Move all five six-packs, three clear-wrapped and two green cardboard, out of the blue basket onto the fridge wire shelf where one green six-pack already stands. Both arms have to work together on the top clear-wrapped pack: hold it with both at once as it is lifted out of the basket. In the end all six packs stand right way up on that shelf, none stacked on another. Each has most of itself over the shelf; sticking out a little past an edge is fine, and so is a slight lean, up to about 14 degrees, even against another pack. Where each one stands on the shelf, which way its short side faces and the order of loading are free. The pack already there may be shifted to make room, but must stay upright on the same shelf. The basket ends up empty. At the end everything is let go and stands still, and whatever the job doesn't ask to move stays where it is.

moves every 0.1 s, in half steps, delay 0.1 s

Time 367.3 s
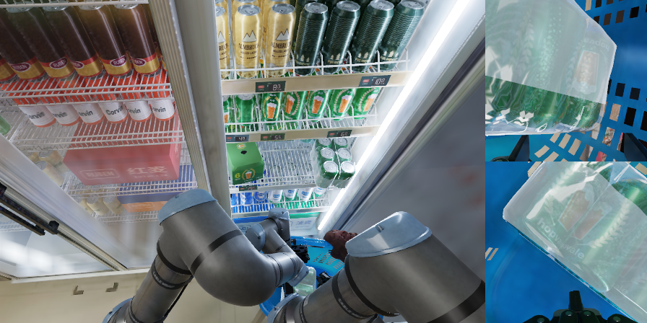C553 R576770295473596500455487588000 L541764291508568427514426434087

R497506499 L502506499
R497506499 L502506499
R500500500 L500500500
R500500500 L500500500
L500498500
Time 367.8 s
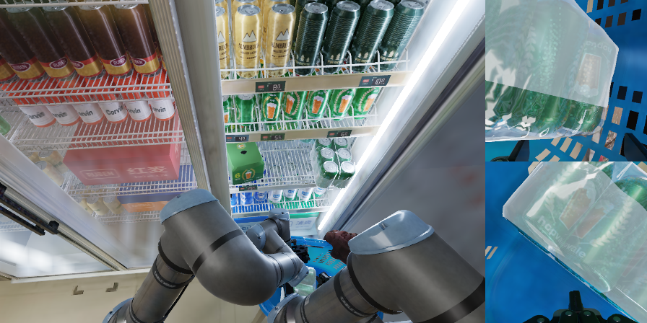C553 R576771295473596500455487588000 L541765291508568427513426434087

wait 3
R498500501 L502498499
R496500501
R494500502 L502498499
R492500501 L504496499
R492500501 L504496500
R492502501 L504496500
R492502501 L504498500
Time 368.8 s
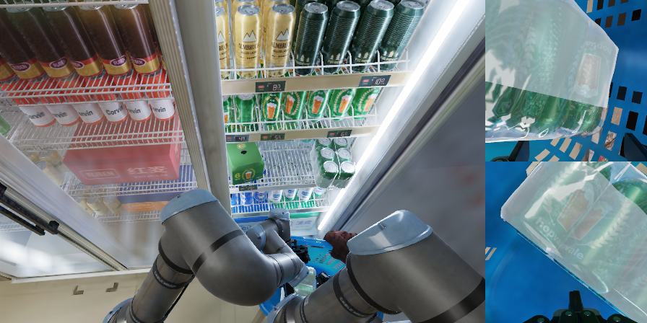C553 R575771295473596500455487588000 L541765291508568427514426434087

R494502500 L504498500
R494502500
R495502498
R496502500
R497500499
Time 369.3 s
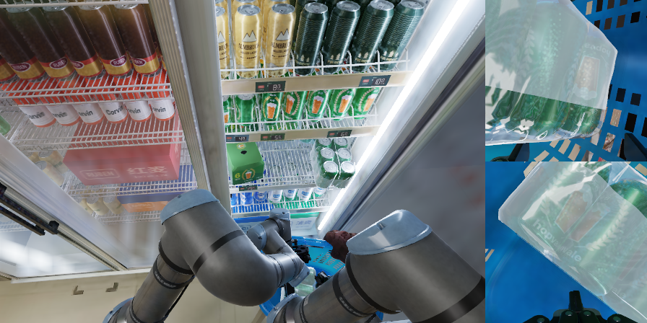C553 R575771295473596501455487588000 L542765291508568427514426434087

hold
hold
hold
hold
R500500500
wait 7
R496500500 L506502500
R496500500 L509502501
R494500500 L509502501
R496498500 L508502499
R496498500 L506502500
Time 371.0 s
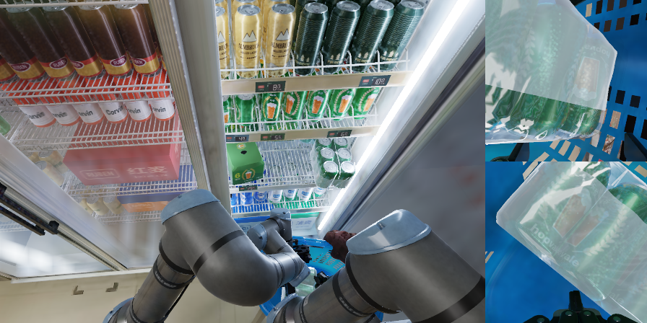C553 R574771295473596500455487588000 L543764291509568427514426434087

R495498498 L504502499
R493500498 L504502499
R493500498
R493500498
R493500498
R493500498
R493500498
R493500498
R493500498
R493500498
R493500498
R493500498
R493500498
R493500498
R493500498
R493500498
R493500498
R495500498 L504498499
R495500498 L506496500
R499502496 L510492498499500498500
R501502497498502501500 L512488498
R505502496 L516484498496500495500
R507502495 L518480497496500495500
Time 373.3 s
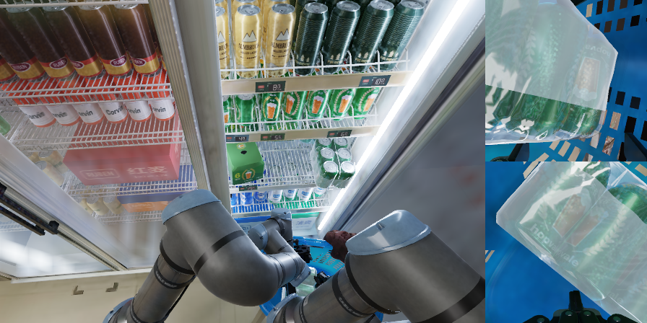C553 R575771295474597501455487588000 L543764291508568427514426434087

R507502497 L518480497496500495500
R506502498 L518482497498502494500
R505502496 L518482497498502494500
R505502496 L518484497498502494500
R503502497501502502500 L516486498498500494500
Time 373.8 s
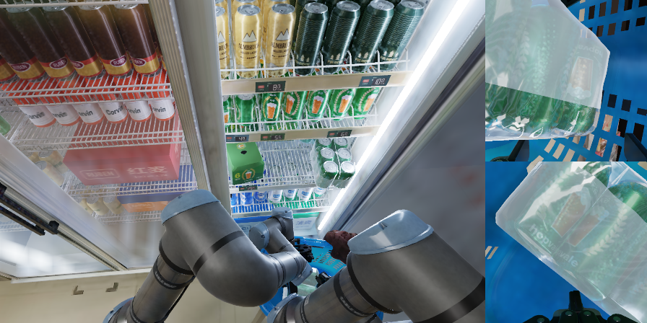C553 R576771295474597500456488589000 L545762291509566426512425435087

R501502497 L517486500498500494500
R502502499 L517486500498500494500
L515486501
R500502500 L515488501
L513488501
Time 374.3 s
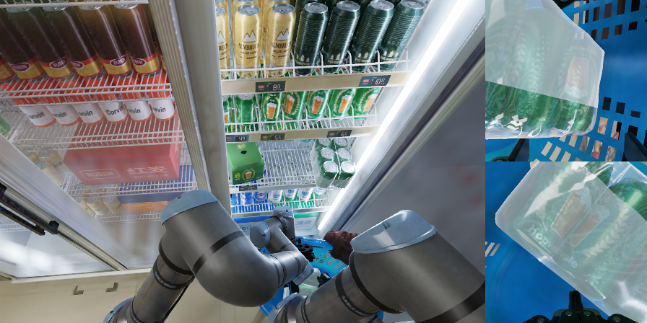C553 R578772294475597501456488589000 L546761290510565425511424436087

R498502501 L513490501500500496500
L513490500
R498502501 L515490499
L515490501500500494500
R498502501 L515488501500500494500
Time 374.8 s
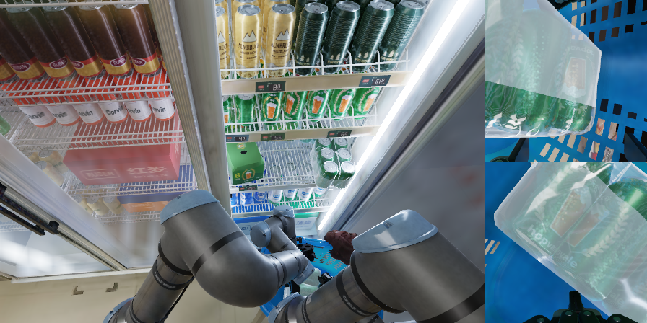C553 R578772295475597501457488589000 L547760291510565425511424436087

L515490501
R498502501 L515490501
R498502501 L515488501
R498504501 L515488501
R496504500 L513488501
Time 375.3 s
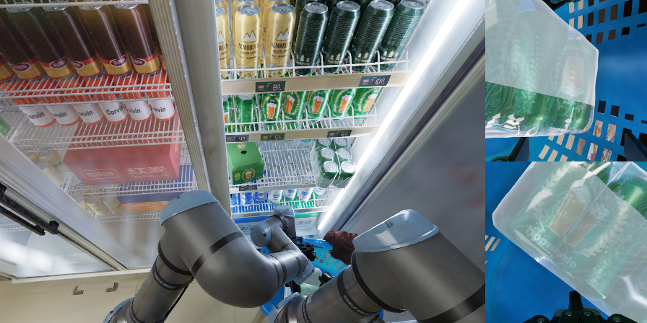C553 R579772295475597501456488589000 L547759291511565425510424436087

R496502500 L513490501
R496502500 L513490501500500496500
R496502500 L513492500
R496502500 L513492500
R493502498 L511494500
R493502498 L511494500
R493500498 L509494501
R493500498 L508494499
R491500499 L508494499
R491500499 L508496499
R491500499 L508496499
R491500499 L508496499
R491500499 L508496499
R491500499 L508496499
R491500499 L508496499
R491500499 L508496499
R491500499 L508496499
R491500499 L508496499
R491502499 L509494501
R494502500 L511492500
R494504502 L513490501500498496500
R498506505 L514488503
R500506506 L517484504502498493500
